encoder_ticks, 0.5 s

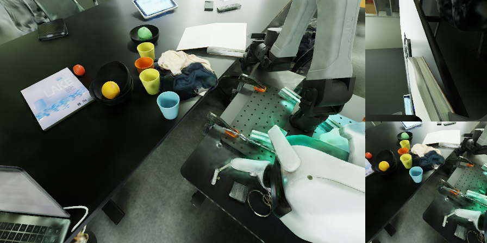R joints -48 135 35 83 7 92, 328 -329 50, 54 -79 -28, -17 23 -96, 71. Camera 121 392 464, 36 -40 -85, -78 -63 -4
1504,3579,2450,2990,2133,3091,71

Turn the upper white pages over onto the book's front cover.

1538,3547,2462,2950,2128,3086,71
